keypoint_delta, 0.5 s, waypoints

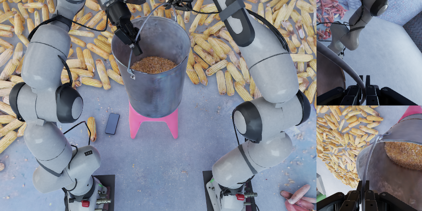R 30 728 851, -63 77 13, 40 46 -79, 8. L -77 744 649, 45 47 -76, -41 -65 -64, 8. Camera 1521, -1 86 51, 100 1 0

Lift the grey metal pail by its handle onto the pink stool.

R496486498499496506492491517 L482497494498500500492490488
